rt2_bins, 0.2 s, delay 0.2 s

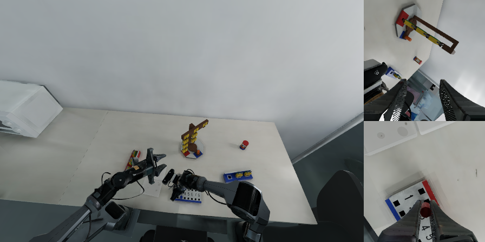R 164 40 47, 8 18 -98, 89 -45 0, 13. L 222 121 259, 64 -61 -46, 63 8 77, 49. Camera -56 18 917, 63 4 -78, 10 -100 2

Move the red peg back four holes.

0 128 128 128 128 128 128 255 128 128 128 128 128 128 128
